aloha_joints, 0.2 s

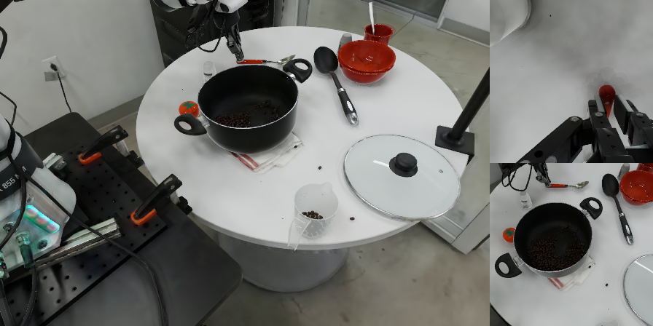R joints 33 65 -17 -79 1 147 74, 700 209 36, 16 -19 -97, 75 67 -1, 13. Camera 54 -478 589, 45 48 -75, 70 -71 -4
[0.574, 1.128, -0.291, -1.385, 0.009, 2.558, 1.298, 0.16]

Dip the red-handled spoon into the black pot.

[0.576, 1.183, -0.297, -1.329, 0.003, 2.562, 1.308, 0.00]
